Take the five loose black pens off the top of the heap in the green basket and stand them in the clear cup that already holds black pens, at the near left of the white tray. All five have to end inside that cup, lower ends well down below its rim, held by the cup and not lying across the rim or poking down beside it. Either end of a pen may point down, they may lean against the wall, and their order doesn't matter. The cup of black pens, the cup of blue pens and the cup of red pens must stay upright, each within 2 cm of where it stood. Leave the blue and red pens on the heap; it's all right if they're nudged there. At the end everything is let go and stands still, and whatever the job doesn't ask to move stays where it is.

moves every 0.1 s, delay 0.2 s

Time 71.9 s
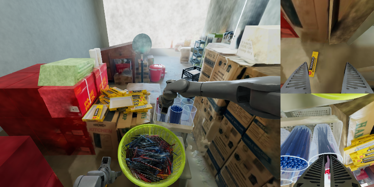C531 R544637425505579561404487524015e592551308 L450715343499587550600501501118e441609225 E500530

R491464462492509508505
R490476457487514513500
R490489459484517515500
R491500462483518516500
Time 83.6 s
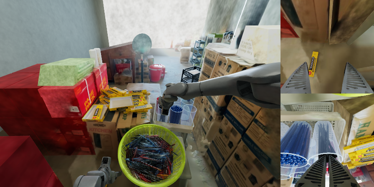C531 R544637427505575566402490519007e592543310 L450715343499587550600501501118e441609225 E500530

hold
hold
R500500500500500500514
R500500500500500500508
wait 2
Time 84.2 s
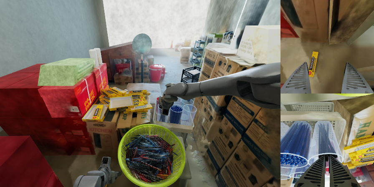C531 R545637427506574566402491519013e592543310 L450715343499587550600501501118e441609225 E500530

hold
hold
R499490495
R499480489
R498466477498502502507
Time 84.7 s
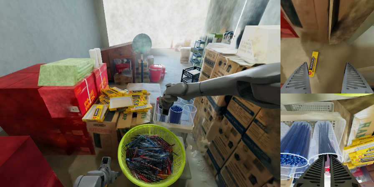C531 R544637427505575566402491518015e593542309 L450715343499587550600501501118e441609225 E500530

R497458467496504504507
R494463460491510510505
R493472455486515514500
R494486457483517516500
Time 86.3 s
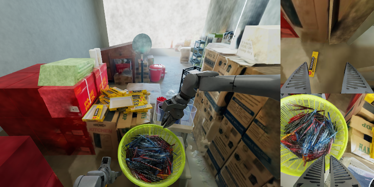C531 R536638372464593506468482593015e612545297 L450715343499587550600501501118e441609225 E500530

R498540472487519514500
R498538475491513509500
R497533481495507506500
R496523488498502504500
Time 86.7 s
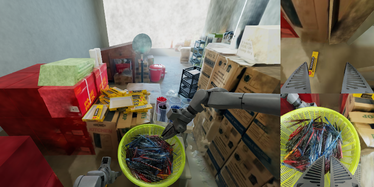C531 R535652362448585501497497600014e617554289 L450715343499587550600501501118e441609225 E500530

R497517491
R497508496
R497502498
R497498500
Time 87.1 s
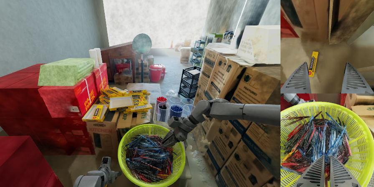C531 R535661358445583500501500600014e617559286 L450715343499587550600501501118e441609225 E500530

R497498500
R498498500
R498498500
R497498500
R497498500
R497498500
R498498500
R498498500
R498499500
R498499500
R497504500
R497509500
R497511499
R498510499
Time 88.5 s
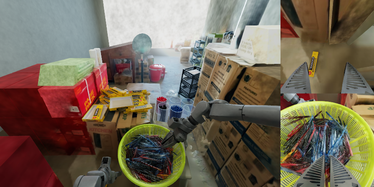C531 R534662358444583501501500600014e617560286 L450715343499587550600501501118e441609225 E500530

R494505499
R489502500
R487500500
R487500499
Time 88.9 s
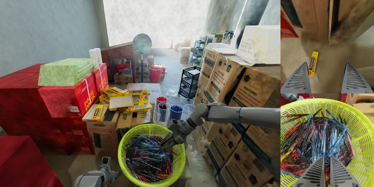C531 R533665358444583501501500600014e616561286 L450715343499587550600501501118e441609225 E500530

R487500499
R486500500
R486500500
R486500500
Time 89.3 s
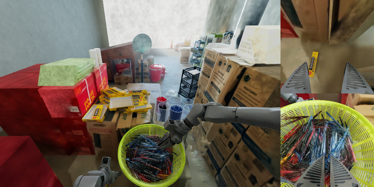C531 R528665358444583501500499600014e614562288 L450715343499587550600501501118e441609225 E500530

R487500500
R487500499
R495500499
R502501499
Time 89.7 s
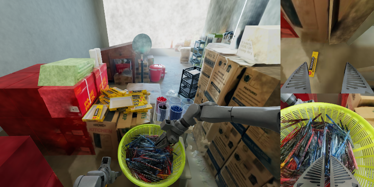C531 R523665358444583501500499600014e612562289 L450715343499587550600501501118e441609225 E500530

R506502500
R507503499
R504503499
R502502499
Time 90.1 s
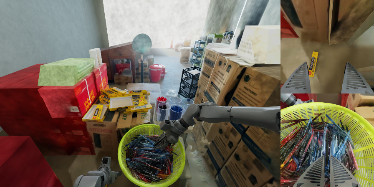C531 R523666358444583501501500600014e612562290 L450715343499587550600501501118e441609225 E500530

hold
R501502499
R501502499
hold
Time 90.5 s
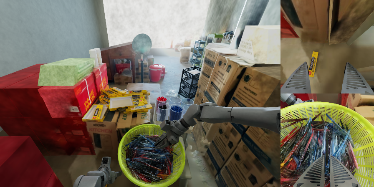C531 R524666358444583501501500600014e612563289 L450715343499587550600501501118e441609225 E500530

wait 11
R501502499
R501502499
R501502499500501499495
R501502499500501499495
R501502500500500500495
R503502503500501499495
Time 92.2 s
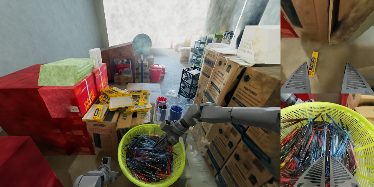C531 R524666357444583500500500600009e613563289 L450715343499587550600501501118e441609225 E500530

R502501502500501499495
R502501501500501499495
R502501501500501500508
R502501501
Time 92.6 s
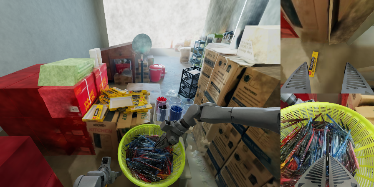C531 R524666357444583500501500600006e613563289 L450715343499587550600501501118e441609225 E500530

R502501501
R502501501
R501501501
R501501501
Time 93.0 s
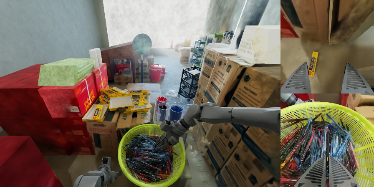C531 R524666357444583501501500600006e613562289 L450715343499587550600501501118e441609225 E500530

R502501501
R502501501
R501501501
R501501501
R502501501
R502501501
R501501501
R501501501
R502490501
R502478502
R501464505
R500456509
R500469509
R500486506
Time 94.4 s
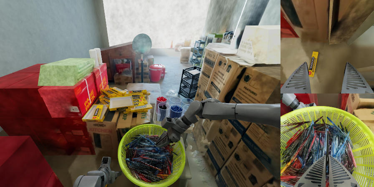C531 R525658357444583500501501600006e615559289 L450715343499587550600501501118e441609225 E500530

R499495502
R498495502
R498495502
R498497502
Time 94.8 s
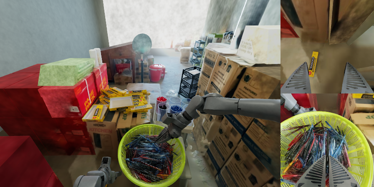C531 R525654358444583501501500600006e616557289 L450715343499587550600501501118e441609225 E500530

R499499500
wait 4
R502487508
R504474515
R509457528503498498500
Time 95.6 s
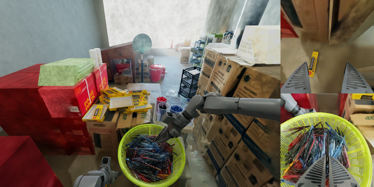C531 R525652359444583501501500600006e616556290 L450715343499587550600501501118e441609225 E500530

R511448536506496496500
R512446542514489492500
R513449541520484488500
R509454536522481486500
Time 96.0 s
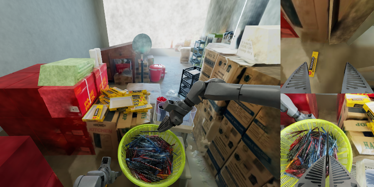C531 R529636369447585502496495600006e615549293 L450715343499587550600501501118e441609225 E500530

R507461530521480485500e496481508
R507466528520479484500e494483508
R506467529519479484500
R507468530518479483500
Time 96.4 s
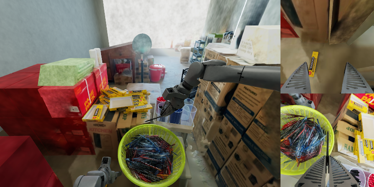C531 R534619383463591517469471590006e613540298 L450715343499587550600501501118e441609225 E500530

R508470530517479482500
R510471532517480481500
R510473533516480480500
R511475534515480479500
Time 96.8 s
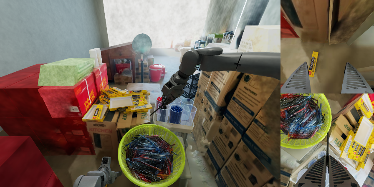C531 R538606395478592532438461568006e609533301 L450715343499587550600501501118e441609225 E500530

R511477535514480478500e483476511
R513481539513482478500e480478512
R513478545513482478500
R512491543510487482500
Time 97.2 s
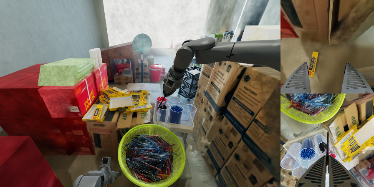C531 R543598409494588547413472541006e604526305 L450715343499587550600501501118e441609225 E500530

R511505539506491487500
R506522527503495492500
R503534514500497495500
R500546503
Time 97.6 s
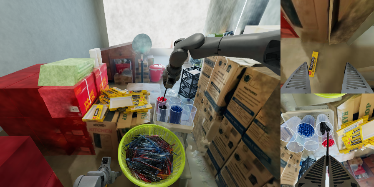C531 R547594427504581559404487524006e595523310 L450715343499587550600501501118e441609225 E500530

R499552498
R498556495
R496556494
R496555494
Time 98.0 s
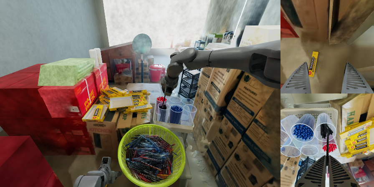C531 R547609429505581559403489523006e592530311 L450715343499587550600501501118e441609225 E500530

R496553495e495532498
R499545496e495528498
R498538495
R499527497
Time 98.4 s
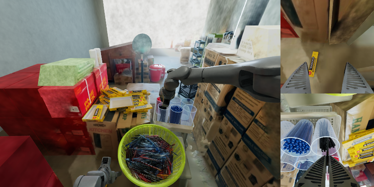C531 R545628427505581559403490522006e590540311 L450715343499587550600501501118e441609225 E500530

R501521498
R502513499
R502507499
R502504500
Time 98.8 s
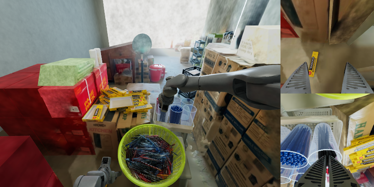C531 R544637427504581558403489523006e589545311 L450715343499587550600501501118e441609225 E500530

R502504500
R503504499
R503503499
R502503499
R503503500
R503503500
R503504500
R503503500
R503503499
R502504499
R502504499
R503503499
R503503499
R503504500500500499514
R503503500500500499508
R503503499
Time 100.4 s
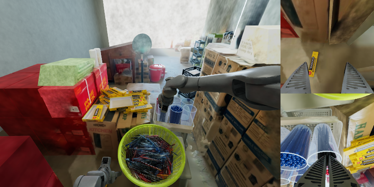C531 R544637427504581558403489523008e588545311 L450715343499587550600501501118e441609225 E500530

R503503499
R503503499
R503503500
R502494494
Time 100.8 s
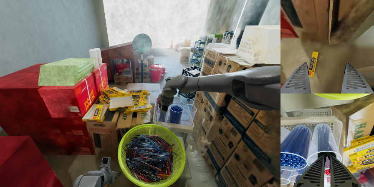C531 R544637427504581558403489523015e589545311 L450715343499587550600501501118e441609225 E500530

R502484489
R501470481501500500507
R499461475501500500507
R498458471501500501540
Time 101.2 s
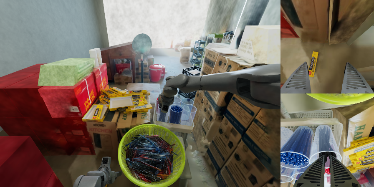C531 R544634423505581558403490522015e592543310 L450715343499587550600501501118e441609225 E500530

R498460471501500501540
R499470477500500500523
R498478483500500500505
R498488492
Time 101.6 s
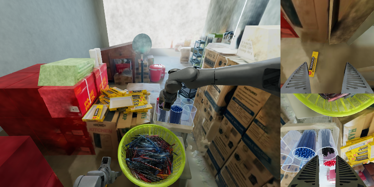C531 R544620411505581558403490522055e602536306 L450715343499587550600501501118e441609225 E500530

R499495498
hold
hold
hold
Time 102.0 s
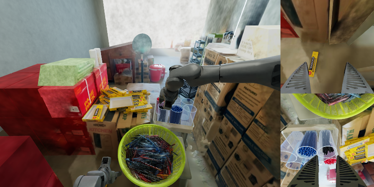C531 R543616408505581558403491522057e604533305 L450715343499587550600501501118e441609225 E500530

hold
hold
hold
hold
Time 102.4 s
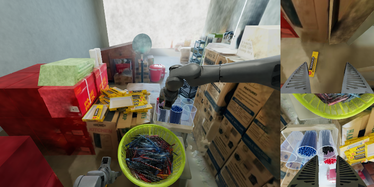C531 R543616408505581558403490522057e604533305 L450715343499587550600501501118e441609225 E500530

hold
hold
hold
hold
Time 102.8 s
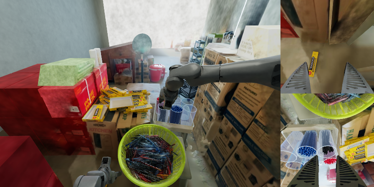C531 R543616408505581558403490522057e604533305 L450715343499587550600501501118e441609225 E500530

hold
hold
hold
hold
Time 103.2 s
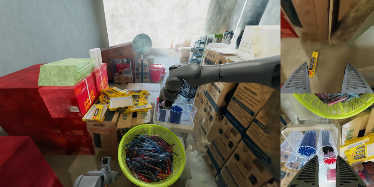C531 R543616408505581558403490522057e604533305 L450715343499587550600501501118e441609225 E500530

done
